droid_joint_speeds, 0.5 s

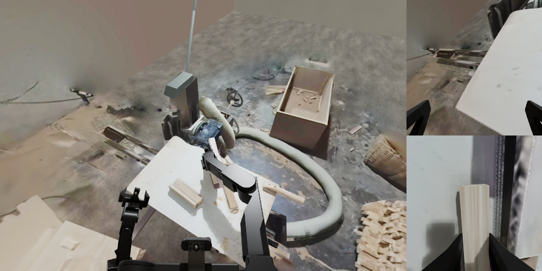R joints -81 3 103 -45 -93 -30 66, 631 -57 32, 20 -9 -98, 23 -96 14, 26. L joints 0 -26 12 122 9 -8 -53, 420 352 134, 94 14 -31, 1 -92 -39, 99. Camera -57 -37 1117, 66 2 -75, 1 -100 -2

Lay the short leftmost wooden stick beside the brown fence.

[0.04, -0.01, 0.00, 0.08, 0.01, 0.06, -0.03, 0.90, 0.00, 0.00, 0.00, 0.00, 0.00, 0.00, 0.00, 0.01]
